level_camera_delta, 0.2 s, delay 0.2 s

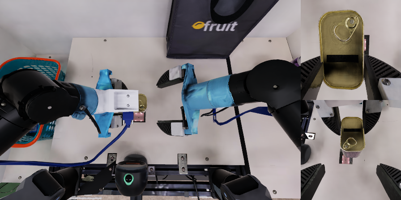R 30 376 98, -62 78 9, 0 -11 99, 96. L -83 408 105, 33 93 18, -1 20 -98, 55. Camera 731, -1 96 28, 100 1 0

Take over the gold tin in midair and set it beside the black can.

R498502499498501501500 L513494499503504499460
